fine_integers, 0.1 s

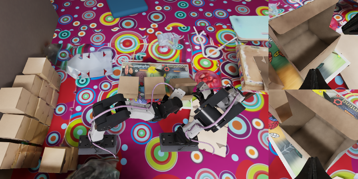R 231 -334 118, 60 53 -60, 70 -71 8, 0. L 211 -229 118, 64 -59 -50, -67 -74 2, 0. Camera -138 8 919, 46 0 -89, -3 -100 -2
23056,-33373,11756,-23707,-10326,-12346,0,21136,-22854,11787,22803,-8595,13021,0

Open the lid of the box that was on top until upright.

22396,-32060,10993,-23324,-9717,-11853,0,21584,-23627,10955,22767,-8617,13224,0
